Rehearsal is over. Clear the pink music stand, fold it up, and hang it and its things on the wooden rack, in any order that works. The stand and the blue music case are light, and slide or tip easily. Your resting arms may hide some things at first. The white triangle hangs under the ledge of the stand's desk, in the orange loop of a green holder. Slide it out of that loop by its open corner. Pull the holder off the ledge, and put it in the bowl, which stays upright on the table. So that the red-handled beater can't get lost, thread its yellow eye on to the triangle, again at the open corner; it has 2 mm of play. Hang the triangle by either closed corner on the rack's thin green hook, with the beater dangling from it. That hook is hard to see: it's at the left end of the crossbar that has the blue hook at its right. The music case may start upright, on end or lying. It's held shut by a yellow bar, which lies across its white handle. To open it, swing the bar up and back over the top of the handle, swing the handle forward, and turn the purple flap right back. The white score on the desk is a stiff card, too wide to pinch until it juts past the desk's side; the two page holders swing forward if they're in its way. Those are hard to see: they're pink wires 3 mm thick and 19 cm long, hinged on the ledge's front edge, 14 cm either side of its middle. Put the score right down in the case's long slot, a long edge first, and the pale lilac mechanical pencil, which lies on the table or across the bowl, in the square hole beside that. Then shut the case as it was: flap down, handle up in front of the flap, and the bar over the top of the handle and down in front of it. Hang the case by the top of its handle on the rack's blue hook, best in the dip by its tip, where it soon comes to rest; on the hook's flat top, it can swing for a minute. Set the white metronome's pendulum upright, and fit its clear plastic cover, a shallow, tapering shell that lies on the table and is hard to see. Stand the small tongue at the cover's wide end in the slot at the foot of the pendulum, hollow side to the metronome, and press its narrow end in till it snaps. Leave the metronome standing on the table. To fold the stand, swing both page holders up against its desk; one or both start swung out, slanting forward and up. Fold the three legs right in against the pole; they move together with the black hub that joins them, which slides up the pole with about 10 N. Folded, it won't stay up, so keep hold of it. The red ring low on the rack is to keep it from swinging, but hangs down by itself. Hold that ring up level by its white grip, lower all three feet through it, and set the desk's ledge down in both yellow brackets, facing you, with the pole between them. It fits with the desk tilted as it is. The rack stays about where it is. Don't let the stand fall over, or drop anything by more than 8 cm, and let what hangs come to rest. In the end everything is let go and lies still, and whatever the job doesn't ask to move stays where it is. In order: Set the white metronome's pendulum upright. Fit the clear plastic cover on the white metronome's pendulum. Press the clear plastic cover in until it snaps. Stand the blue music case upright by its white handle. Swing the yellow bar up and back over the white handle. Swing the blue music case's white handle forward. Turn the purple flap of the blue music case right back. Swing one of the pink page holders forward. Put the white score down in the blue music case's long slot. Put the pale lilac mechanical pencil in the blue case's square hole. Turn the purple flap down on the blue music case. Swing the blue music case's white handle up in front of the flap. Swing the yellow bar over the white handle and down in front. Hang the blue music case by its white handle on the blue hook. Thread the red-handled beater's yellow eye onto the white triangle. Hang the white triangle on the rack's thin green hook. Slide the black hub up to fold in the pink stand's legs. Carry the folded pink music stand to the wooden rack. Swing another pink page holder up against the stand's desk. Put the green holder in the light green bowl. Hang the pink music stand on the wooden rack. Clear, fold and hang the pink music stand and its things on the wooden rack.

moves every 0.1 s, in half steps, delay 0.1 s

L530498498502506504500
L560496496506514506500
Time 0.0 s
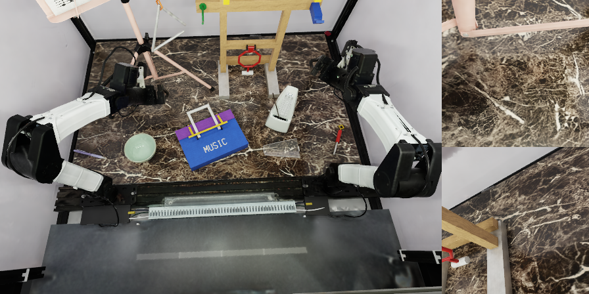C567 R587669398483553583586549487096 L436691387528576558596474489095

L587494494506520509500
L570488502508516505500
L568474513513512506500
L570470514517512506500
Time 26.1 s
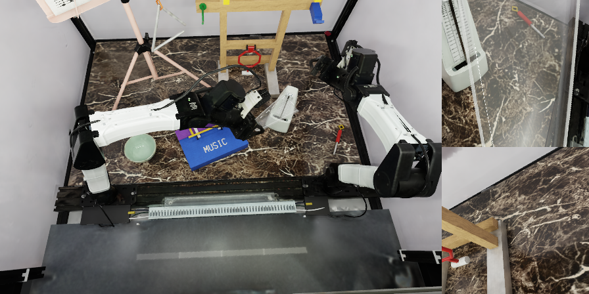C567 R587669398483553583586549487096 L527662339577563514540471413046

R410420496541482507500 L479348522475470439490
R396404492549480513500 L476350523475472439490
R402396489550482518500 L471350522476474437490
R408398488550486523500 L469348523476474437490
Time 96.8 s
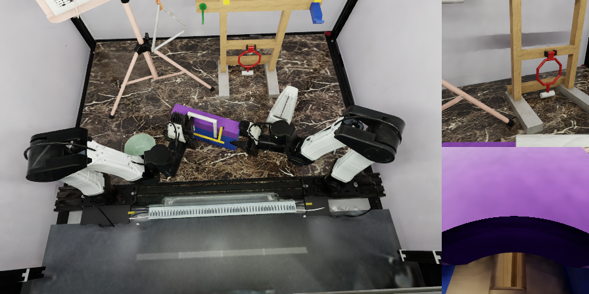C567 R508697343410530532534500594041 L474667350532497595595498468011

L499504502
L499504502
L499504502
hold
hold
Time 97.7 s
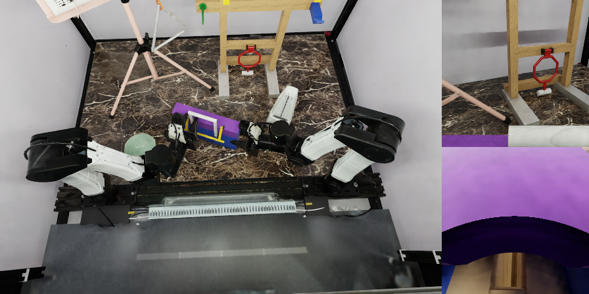C567 R508698344411530535536499593041 L475668350534498594594498466031

R495496492496494502490 L491496506
R495496492496494502490 L491494506
R495496492497494501490 L492494505
R495496492 L493494503
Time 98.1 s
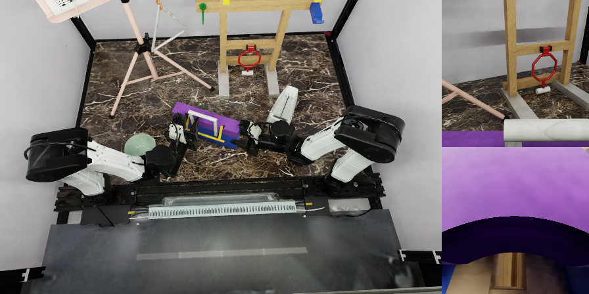C567 R508698344411530535536499593041 L475669350534499594594498466031

R496498495 L494494501
R498496499 L494494501
R497496501 L496494502
R497496501 L497494501
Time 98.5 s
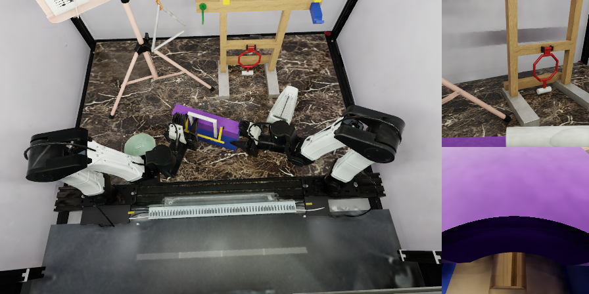C567 R508698343411531533534500594041 L475669350533499594594498467032

R498496499 L497494501
R499496502 L490494472
L481498448
L457504434498498496500
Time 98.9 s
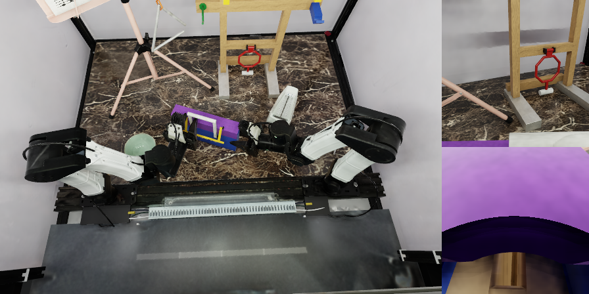C567 R508698343410531532534500594041 L474668349532498595595498468032

L437510435494494494500
L413510477490482486508
L404510509485474479508
L407516530484472477506
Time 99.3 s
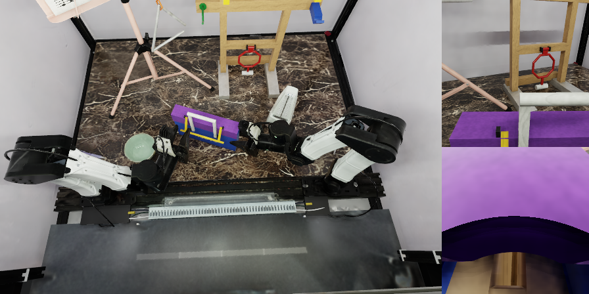C567 R508698343410531532534500594041 L466666339532498595594493468036

L413520546482472476506
L422522559481470474506
L446526546485478483500
R500498500502502501530 L463526554481482481506
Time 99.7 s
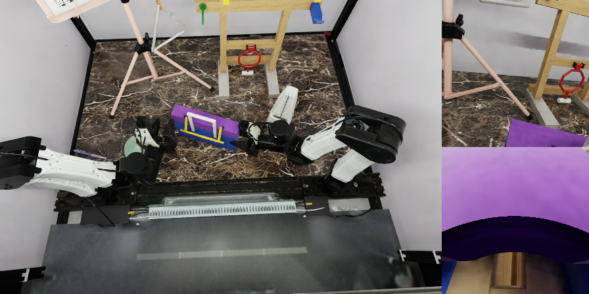C567 R508698343410531532534500594041 L452664346517500598595475483045

R500498500502502501530 L476520563477488476505
R502498501502502501529 L485512557481492478500
R507520500497502493500 L494510558476498475506
R514542497491502487500 L505520551471506479506
